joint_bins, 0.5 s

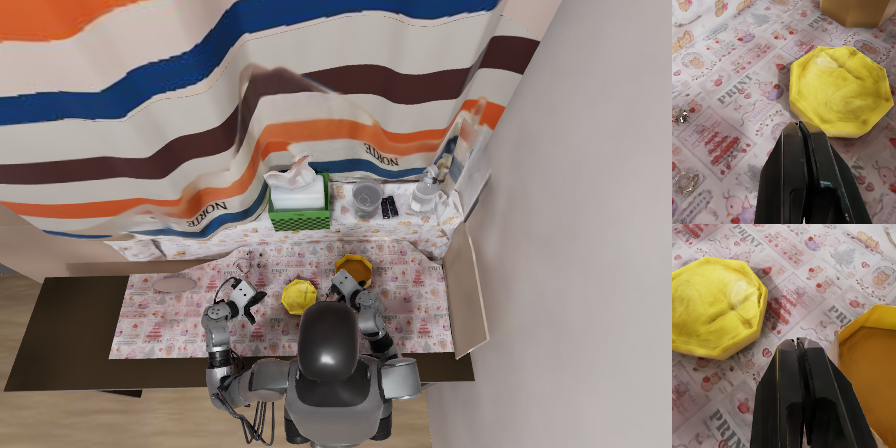R joints -32 1 21 -32 -34 76 56, 282 10 97, 51 61 -60, 75 -66 -2, 0. L joints -3 45 28 -16 -13 33 -71, 252 220 98, 55 -63 -54, -75 -66 -1, 0. Camera -96 -8 1186, 48 1 -88, 2 -100 -1

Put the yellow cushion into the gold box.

146 136 135 131 129 107 116 0 107 138 102 154 138 114 120 0
